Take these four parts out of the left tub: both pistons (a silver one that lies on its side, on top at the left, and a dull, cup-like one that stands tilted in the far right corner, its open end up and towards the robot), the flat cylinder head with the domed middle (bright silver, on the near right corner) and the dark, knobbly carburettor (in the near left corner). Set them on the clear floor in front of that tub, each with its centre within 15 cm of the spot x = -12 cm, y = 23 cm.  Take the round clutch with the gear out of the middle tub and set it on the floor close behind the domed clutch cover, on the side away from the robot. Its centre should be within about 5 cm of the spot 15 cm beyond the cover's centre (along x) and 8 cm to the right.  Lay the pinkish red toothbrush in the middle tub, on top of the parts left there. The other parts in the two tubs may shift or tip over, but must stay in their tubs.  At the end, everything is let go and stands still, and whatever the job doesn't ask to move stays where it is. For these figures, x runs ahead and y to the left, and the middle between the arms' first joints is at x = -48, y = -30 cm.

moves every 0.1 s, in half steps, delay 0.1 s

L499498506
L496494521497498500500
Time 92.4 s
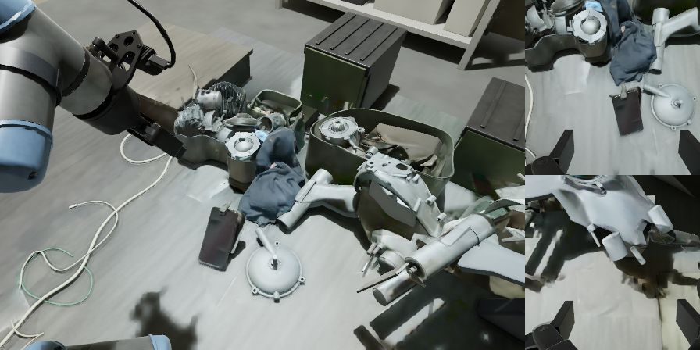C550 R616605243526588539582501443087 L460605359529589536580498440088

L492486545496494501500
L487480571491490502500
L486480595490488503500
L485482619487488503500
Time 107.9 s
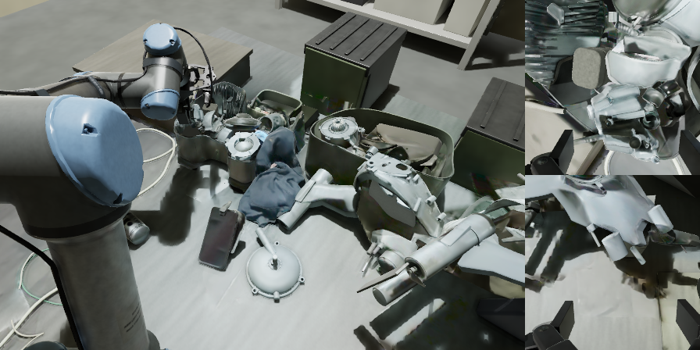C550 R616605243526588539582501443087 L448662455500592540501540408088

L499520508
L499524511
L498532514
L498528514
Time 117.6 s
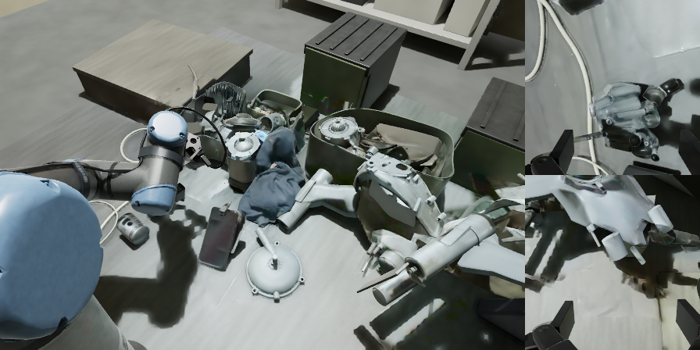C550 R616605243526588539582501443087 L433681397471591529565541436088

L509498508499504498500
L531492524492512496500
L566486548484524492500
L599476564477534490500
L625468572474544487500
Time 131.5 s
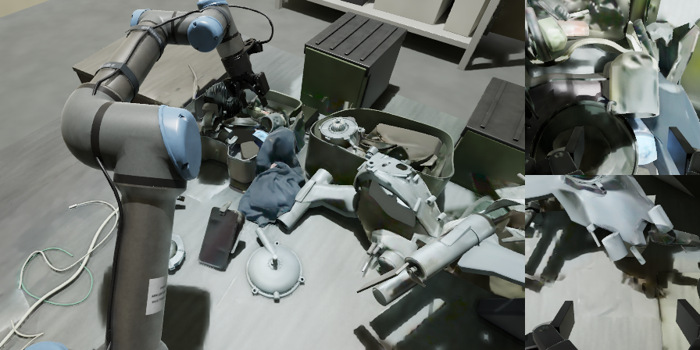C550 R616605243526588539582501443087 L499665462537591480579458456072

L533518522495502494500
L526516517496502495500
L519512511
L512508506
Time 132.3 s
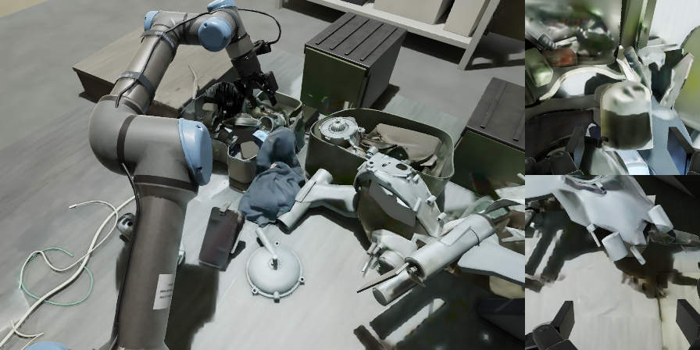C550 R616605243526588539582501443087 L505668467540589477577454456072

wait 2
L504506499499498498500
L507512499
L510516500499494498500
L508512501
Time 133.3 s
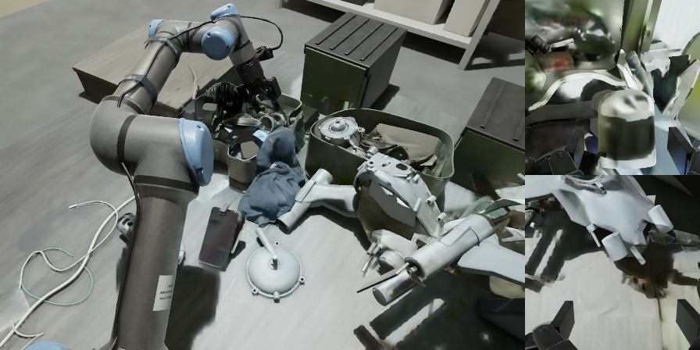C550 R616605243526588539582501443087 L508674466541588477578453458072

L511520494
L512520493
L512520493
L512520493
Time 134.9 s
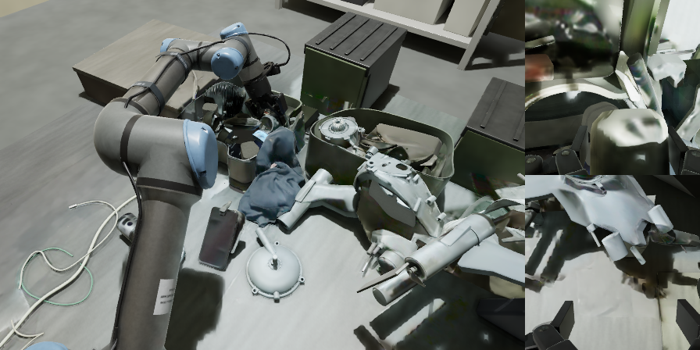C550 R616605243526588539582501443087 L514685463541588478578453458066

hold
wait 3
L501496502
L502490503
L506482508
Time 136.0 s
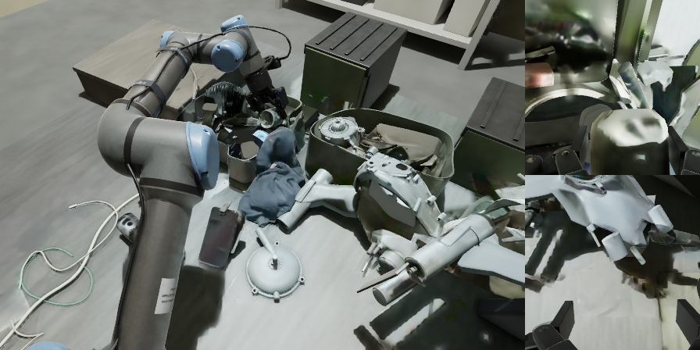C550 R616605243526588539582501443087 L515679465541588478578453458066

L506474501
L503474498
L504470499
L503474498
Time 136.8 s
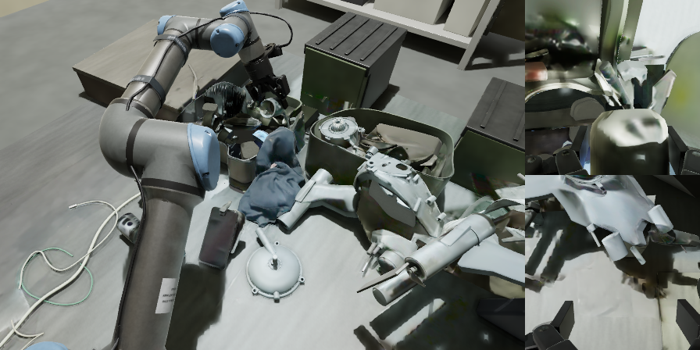C550 R616605243526588539582501443087 L515670466541588478578453458066

L503476498
L503482500
L503492500
hold
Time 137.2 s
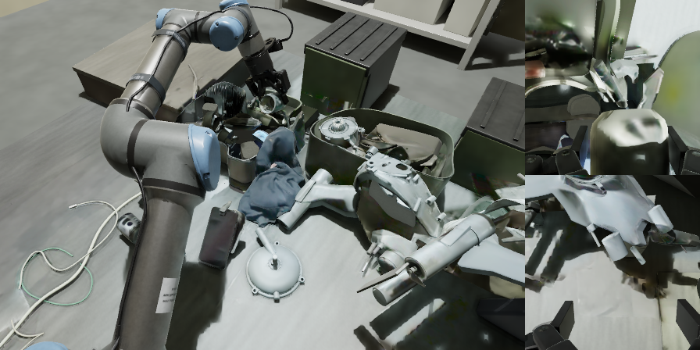C550 R616605243526588539582501443087 L515666466541588478578453458066

hold
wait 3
L500498497503502500490
L493490491506506501490
L481480476510514503490
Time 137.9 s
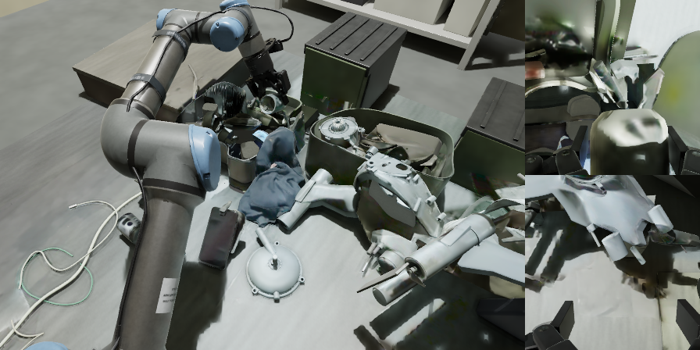C550 R616605243526588539582501443087 L515666465541589478578454458066

L470466462512524503490
L459462448514532504490
L451458434517536505490
L442458421518540506490
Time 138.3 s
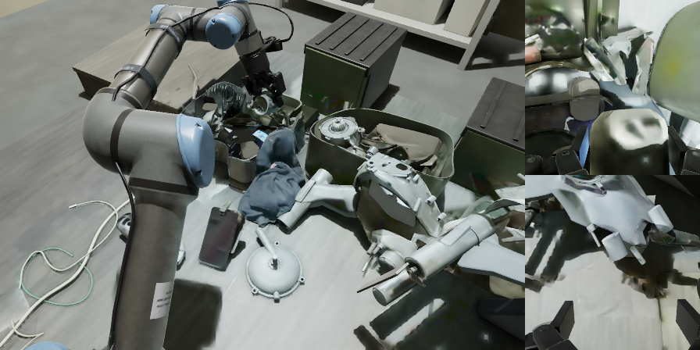C550 R616605243526588539582501443087 L510662458535591478571459443066

L437460407518542506490
L435466398518546506490
L433474390516546508490
L434480387516544508490
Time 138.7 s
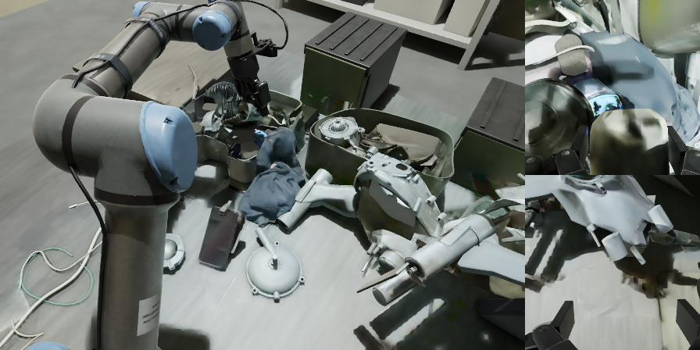C550 R616605243526588539582501443087 L499656441526595480554469422066

L436488387513540507490
L443494395511536507490
L449498410507530505490
L463500430505524503490
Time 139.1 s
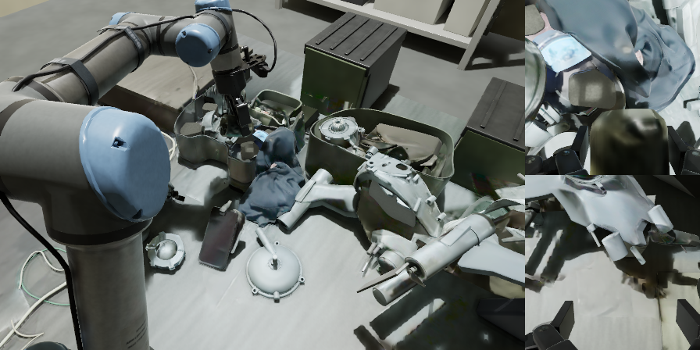C550 R616605243526588539582501443087 L488654421517597482533477409066

L475500456504514502490
L488498481503506500490
L496498495
hold
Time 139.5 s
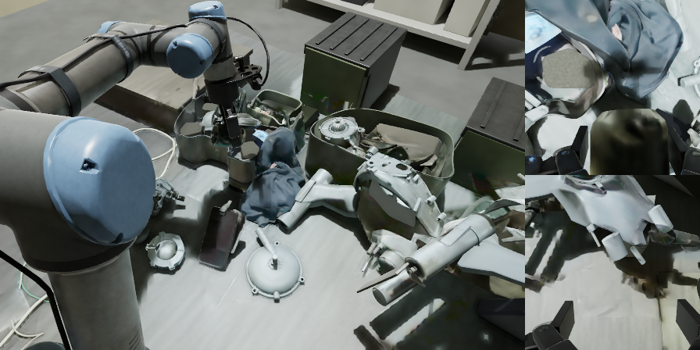C550 R616605243526588539582501443087 L484654414514597483526480406066

hold
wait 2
L485518491497504502490
L450572466489512506490
L406638426476522509490
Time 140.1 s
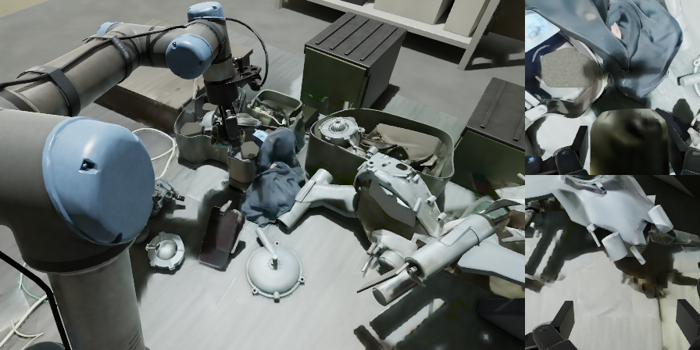C550 R616605243526588539582501443087 L483656412513597481524479405066

L377682386466530509490
L374680360461532505490
L393652361466530502490
L428598396474520500490
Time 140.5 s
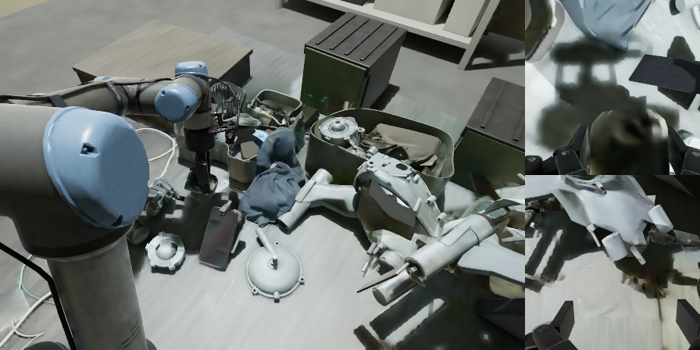C550 R616605243526588539582501443087 L462685392504592461509461408066

L468546449489510499490
L492512486
hold
hold
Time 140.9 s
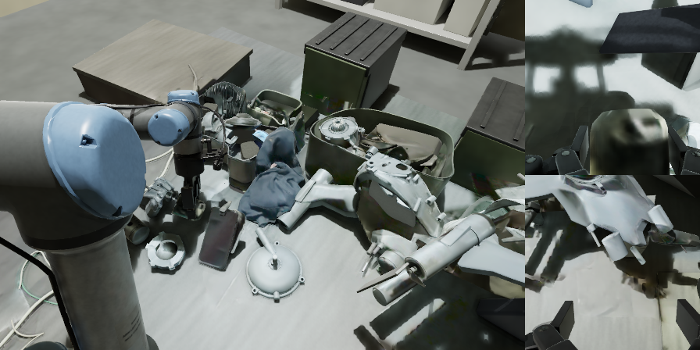C550 R616605243526588539582501443087 L456694382502589454503454411066

hold
L500506500
L500512500
L500518500
L500520500
L500520500
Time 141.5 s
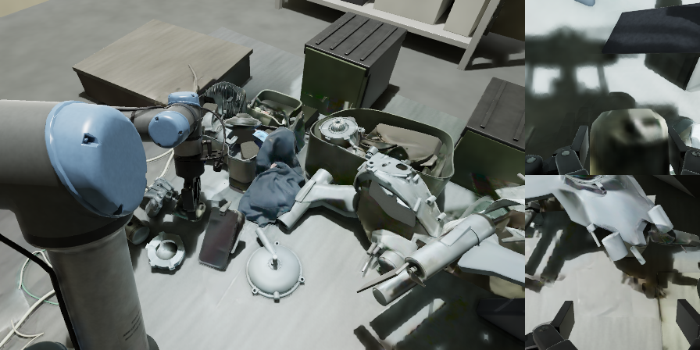C550 R616605243526588539582501443087 L456696383502589454503454411066

L500520500
L499518498
L500514500
L500508500498500501518
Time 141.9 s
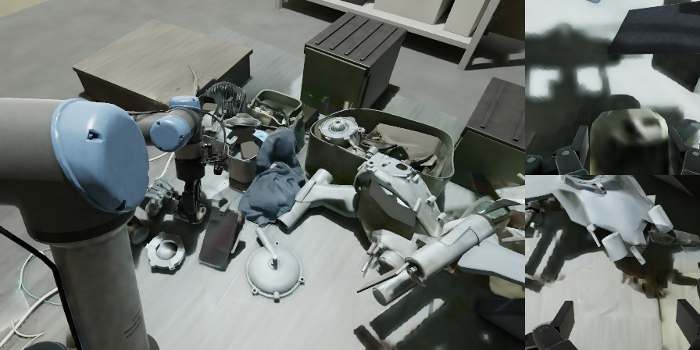C550 R616605243526588539582501443087 L456699383502589454503454411066

L500506500498500501518
L500500500500500500518
L501498502500500500512
L502488506
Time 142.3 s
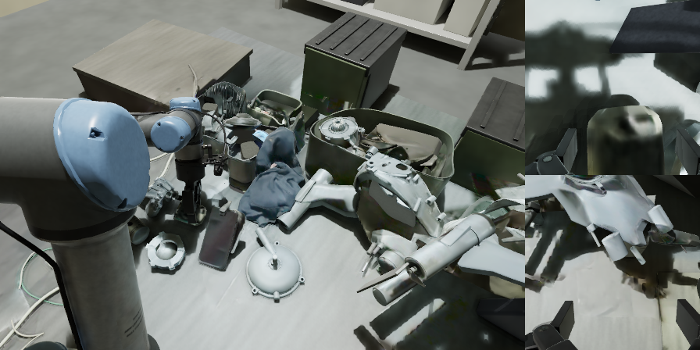C550 R616605243526588539582501443087 L455700383502589454503454411084

L501480512
L501476514
L500476513
L500478513
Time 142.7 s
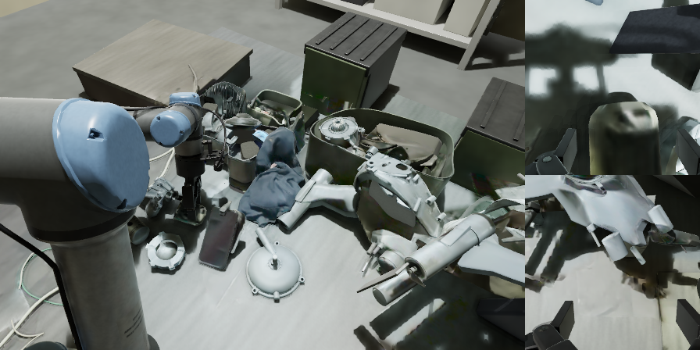C550 R616605243526588539582501443087 L456697384502588453503453412084

L500478513
L500486510
L499492506
hold
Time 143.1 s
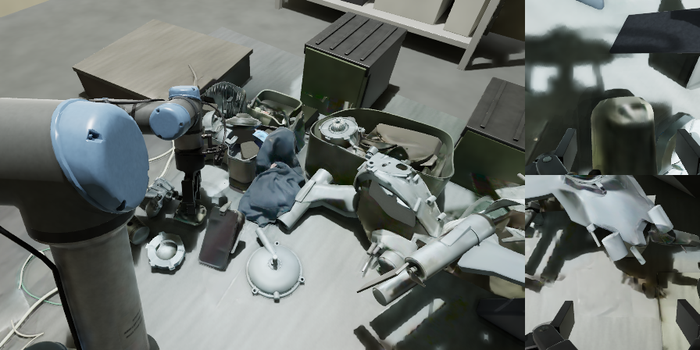C550 R616605243526588539582501443087 L456694386501588453503453412084

hold
L545472544516498495500
L649398627551492480500
L640402616546492481500
L694344630558492470500
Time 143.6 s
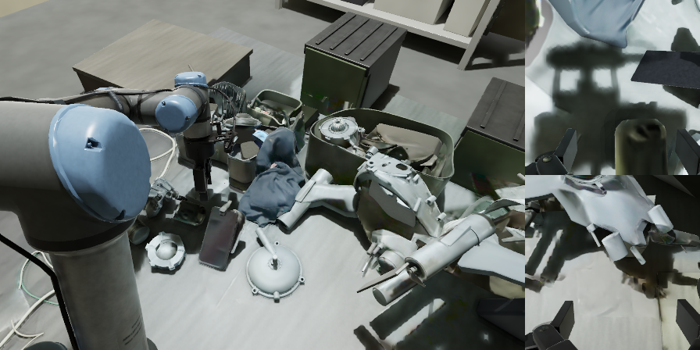C550 R616605243526588539582501443087 L469684398508595469503468405084

L665356589545496470500
L642374574539498475500
L540464515509500493500
hold
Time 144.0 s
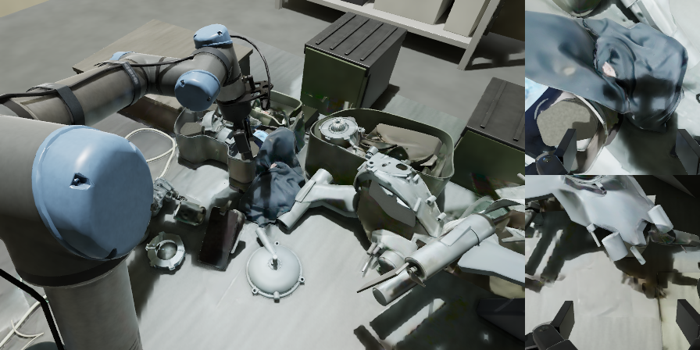C550 R616605243526588539582501443087 L495662413524597494503493400084

hold
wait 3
L517500509502496496500
L562496533506488482500
L622486564510478464500
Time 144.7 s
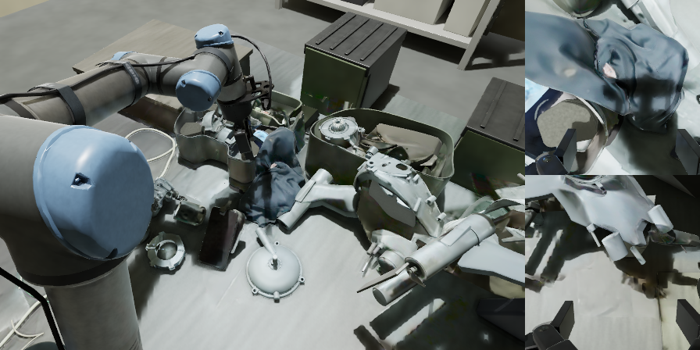C550 R616605243526588539582501443087 L497662414525597495504493400084

L671472581509470447500
L697456582506470437500
L698444563501476433500
L677438541498484436500
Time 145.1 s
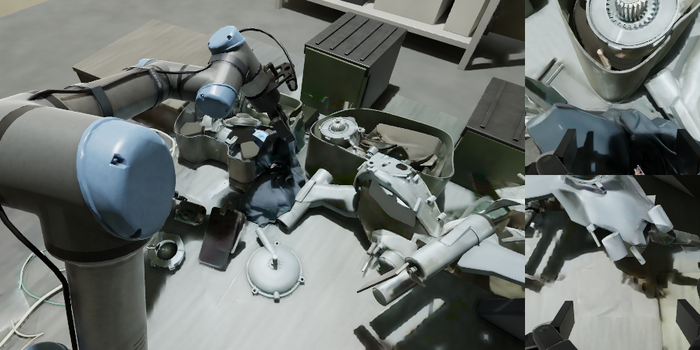C550 R616605243526588539582501443087 L526657428555583506520494402084

L640444519493492447500
L589462506496496465500
L538482500496500485500
L509496498
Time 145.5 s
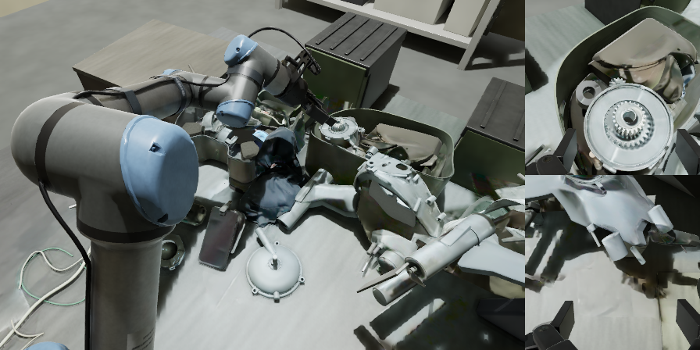C550 R616605243526588539582501443087 L550648431577564508522485404084

hold
hold
hold
L504504499502500499473
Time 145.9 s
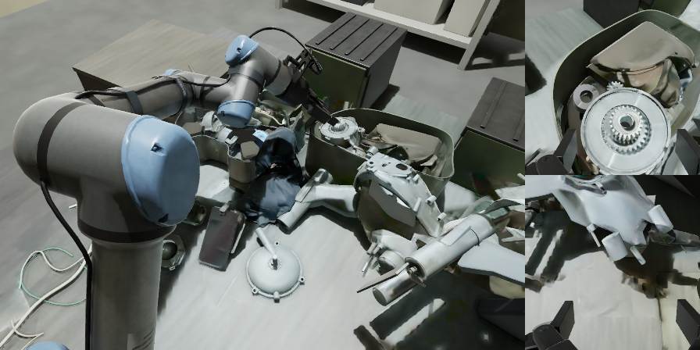C550 R616605243526588539582501443087 L550647431577563507522484404084

L509508498502500499473
L513514497500500500475
L513514494498500501490
L516516498
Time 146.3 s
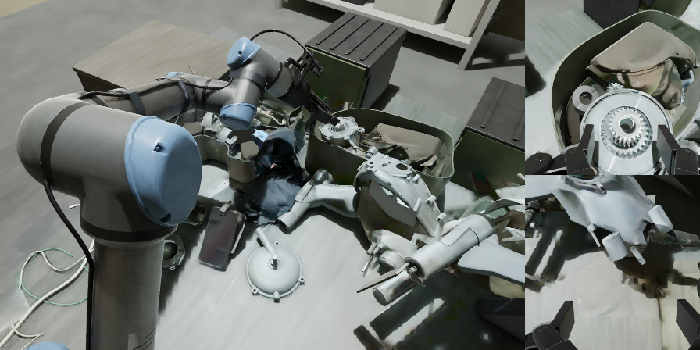C550 R616605243526588539582501443087 L552649431577563508522485404056

L520514500
L521518501
L521516501
L518514501
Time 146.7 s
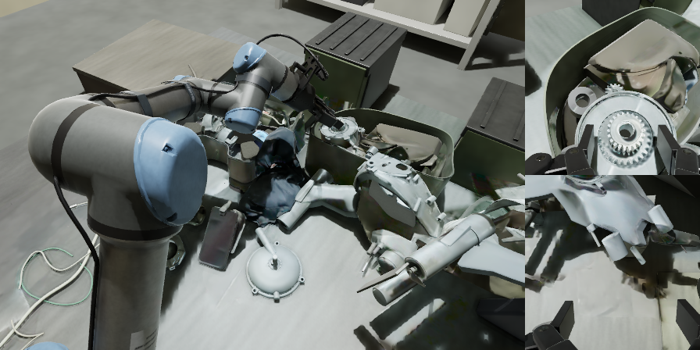C550 R616605243526588539582501443087 L555652431577563507522485404056

L518512501
L513508500
L510506500
L504502499500500500460
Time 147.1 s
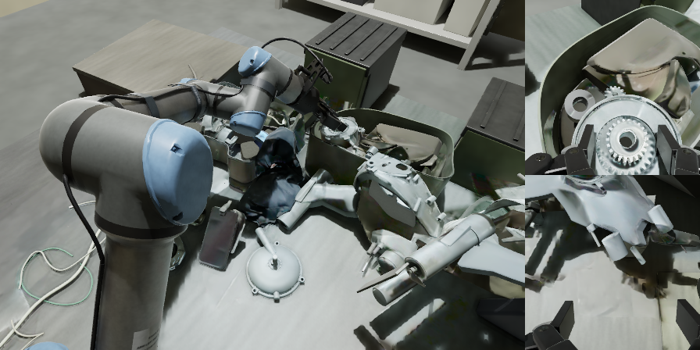C550 R616605243526588539582501443087 L557654431577563507522485404056

L503502500500500500460
L500500500500500500460
L500500500500500500461
L500500500500500500464
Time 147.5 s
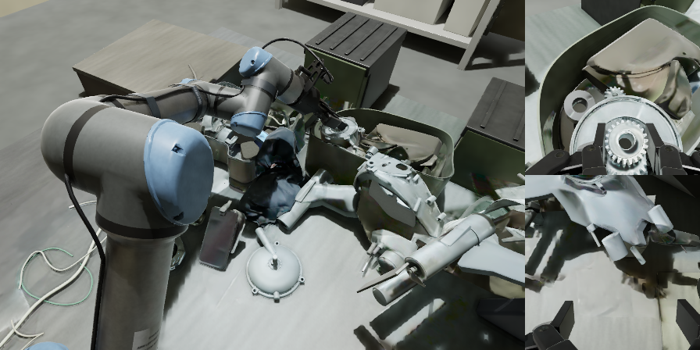C550 R616605243526588539582501443087 L558654431577563507522485404036

L500500500500500500464
L500500500500500500464
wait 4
L500490500
L500480500
L502472499
L502464499
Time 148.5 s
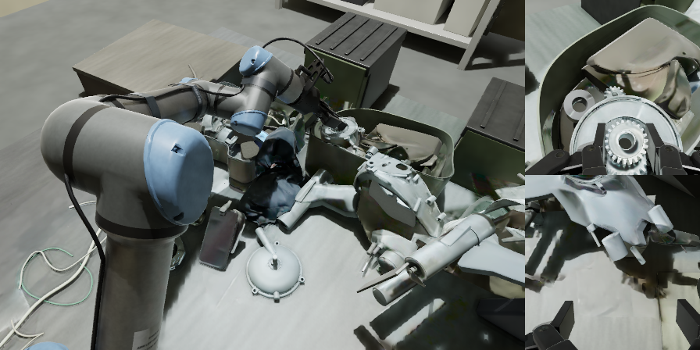C550 R616605243526588539582501443087 L558653431577563507522484404036

L502462499
L502462499
L502460499
L502460499
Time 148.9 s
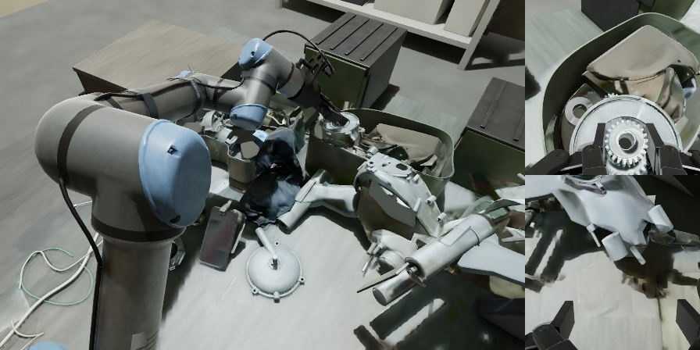C550 R616605243526588539582501443087 L558649431577564507522484404036

L502470499
L502480499
L502488499
L502488499
